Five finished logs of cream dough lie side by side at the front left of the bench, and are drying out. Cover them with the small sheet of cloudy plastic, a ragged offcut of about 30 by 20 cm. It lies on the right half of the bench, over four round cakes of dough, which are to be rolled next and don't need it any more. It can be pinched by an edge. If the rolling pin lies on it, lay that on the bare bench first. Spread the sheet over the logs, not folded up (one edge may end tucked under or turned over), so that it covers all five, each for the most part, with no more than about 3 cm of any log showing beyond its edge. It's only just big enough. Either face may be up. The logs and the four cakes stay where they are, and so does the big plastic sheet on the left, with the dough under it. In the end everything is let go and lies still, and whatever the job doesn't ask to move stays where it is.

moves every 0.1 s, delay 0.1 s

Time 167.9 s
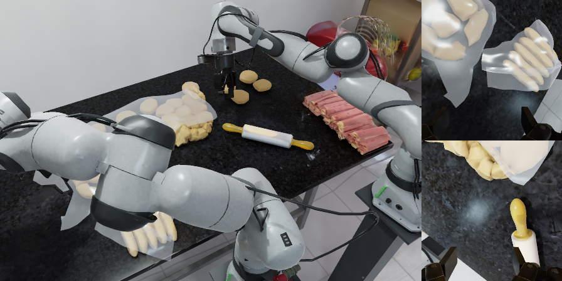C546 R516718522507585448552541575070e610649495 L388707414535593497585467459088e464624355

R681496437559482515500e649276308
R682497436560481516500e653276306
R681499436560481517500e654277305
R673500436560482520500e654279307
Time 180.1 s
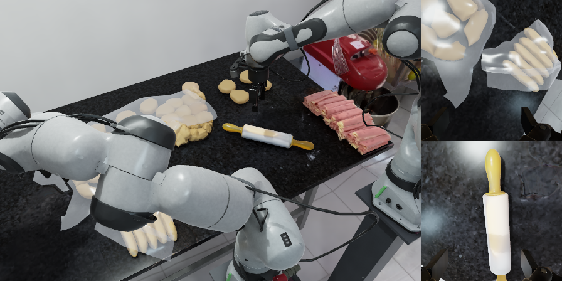C546 R547719511508599485539511592089e627601454 L388707414536593497585466459088e464624355

R530494486506499505500
R525495491506499505500
R523496494506500504500
R521496494505500504500
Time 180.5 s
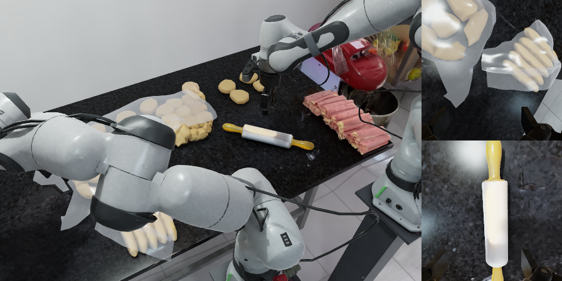C546 R555719507504600492535506593089e638596450 L388707414536593497585466459088e464624355

R518495495504500503500
R516495497504501503500
R514495498504501503500
R514495498504501503500
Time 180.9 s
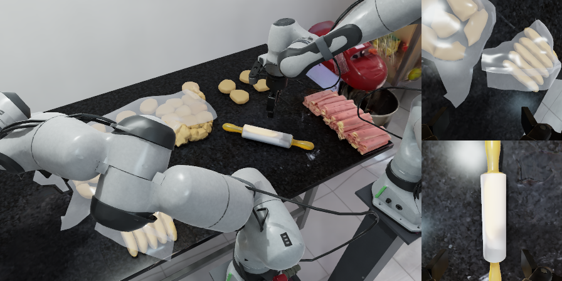C546 R559719505502600497534502594089e644594448 L388707414536593497585466459088e464624355

R513495498503501503500
R510495499502501502500
R507495500
R504495502
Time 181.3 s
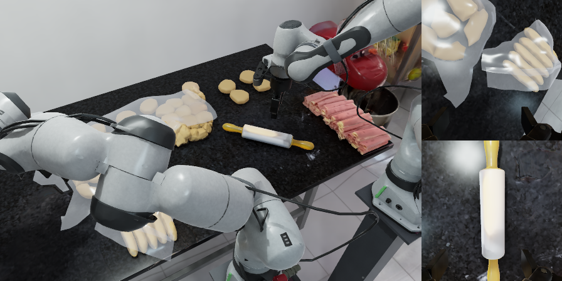C546 R562719504501600500534500594089e648593448 L388707414536593497585466459088e464624355

R503496503
R502496503
R502497503
R502497502
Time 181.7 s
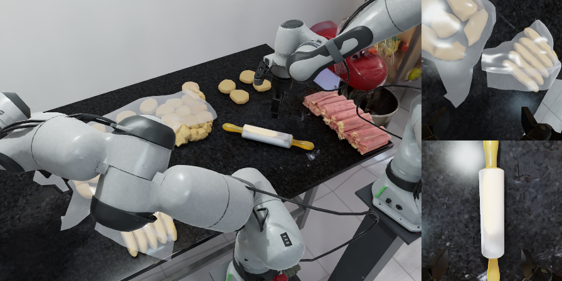C546 R562718504500600500534500594089e649593447 L388707414536593497585466459088e464624355

R501498501
hold
hold
hold
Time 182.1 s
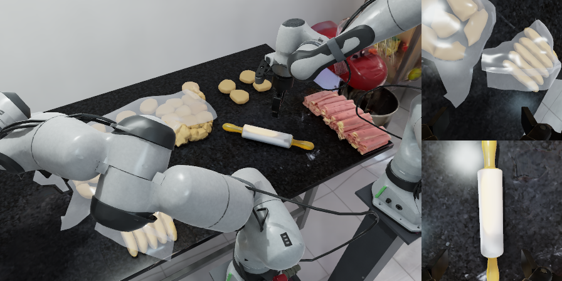C546 R563717505499600500535500594089e650593447 L388707414536593497585466459088e464624355

hold
R497515502
R495530503
R493540504500499500500
R490549505
R488553505
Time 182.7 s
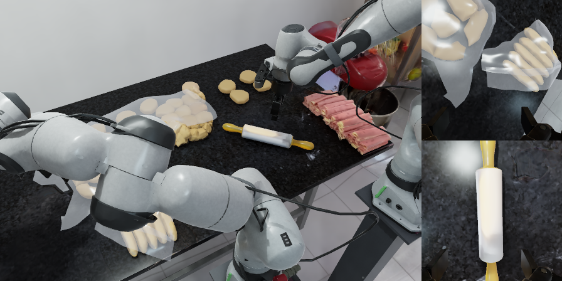C546 R562723505499600502535499594089e646593448 L388707414536593497585466459088e464624355

R487550505498497500500
R487551506498497500500
R487550506498497500500
R487542506498497500500
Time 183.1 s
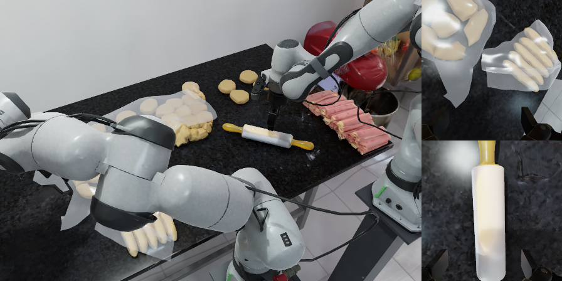C546 R561737506499600502535499594089e636597450 L388707414536593497585466459088e464624355

R488538506
R489534506
R491531506
R492526507
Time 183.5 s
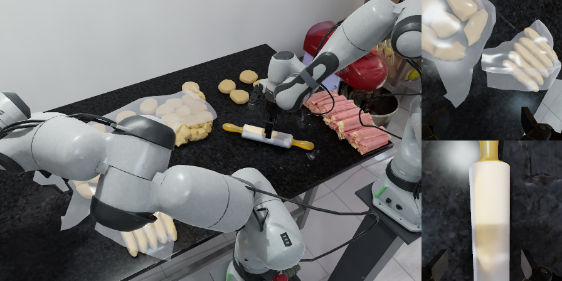C546 R560747505500600502534499594089e627600451 L388707414536593497585466459088e464624355

R493523506498499501486
R493520506498499501486
R493519505498499501489
R493518505
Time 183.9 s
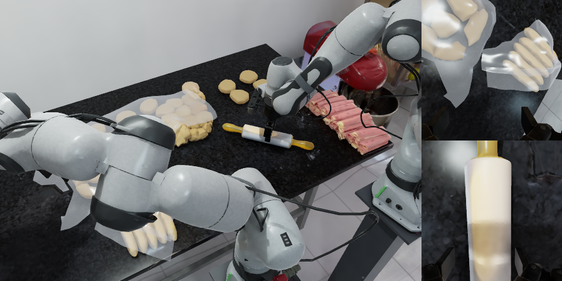C546 R559752506500600502534498594075e623603453 L388707414536593497585466459088e464624355

R493518504498498501500
R493518504498498501500
R494516504498498501500
R494513504497499501460
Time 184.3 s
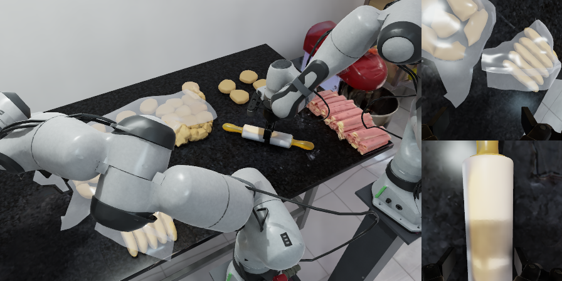C546 R559755506500600502534498594074e621604453 L388707414536593497585466459088e464624355

R494510504497499501460
R494508504497499501460
R494508503497498501460
R494508502497498501460
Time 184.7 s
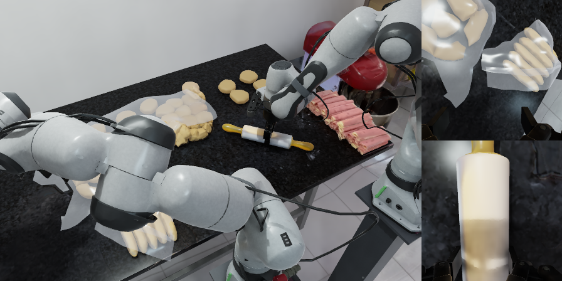C546 R559756506500600502534498594059e620605454 L388707414536593497585466459088e464624355

R495508502498498500460
R495508502498499500460
R497508501
R500500500500500500490
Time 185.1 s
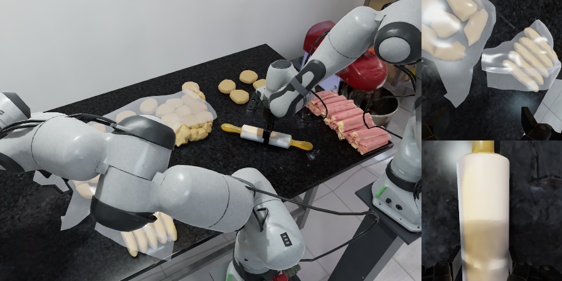C546 R558756507499600501533499594059e620605454 L388707414536593497585466459088e464624355

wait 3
R501493500
R501487500
R503484502
R506481504
R510481507
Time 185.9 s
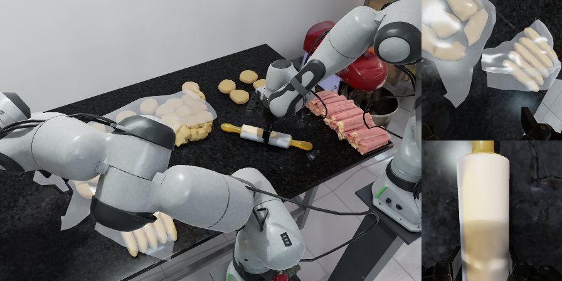C546 R558756507498600501534500594059e620605455 L388707414536593497585466459088e464624355

R512482509
R512483507
R511486505
R510489503
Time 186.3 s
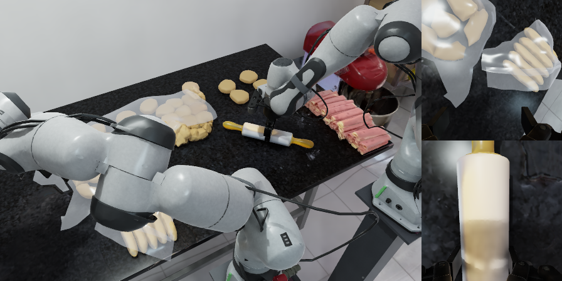C546 R560755510499600501535499594059e621605455 L388707414536593497585466459088e464624355

R509492501
R508495500
R506497500
R505499500
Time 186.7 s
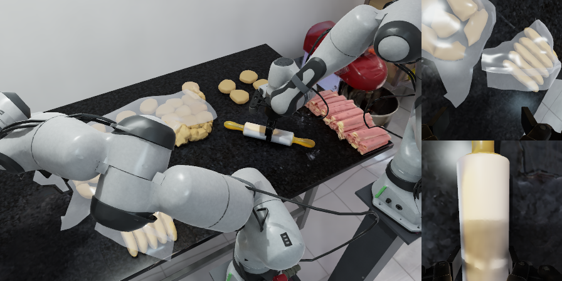C546 R561755510499600501534499594059e621605455 L388707414536593497585466459088e464624355

R503498500
R503498500
R503497500
R503497500
R503497500
R503497500
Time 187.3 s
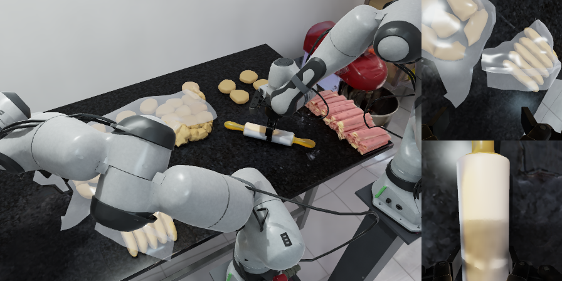C546 R561756510499600501534499594059e621605455 L388707414536593497585466459088e464624355

R503498500
R503498499
R502497499
R502497498
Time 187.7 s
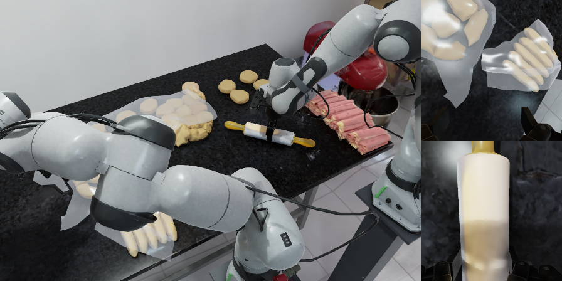C546 R562756511499600501533499594059e621605456 L388707414536593497585466459088e464624355

R501497498
R500497498
R499497499
R498497499
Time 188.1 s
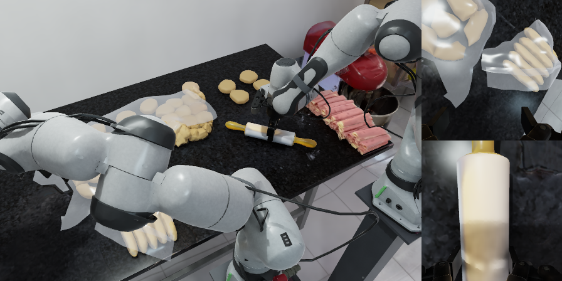C546 R563756510499600501533499594059e621605456 L388707414536593497585466459088e464624355

R498497500500500500530
R497497500500500500530
R497498500500500500530
R499500500500500500522
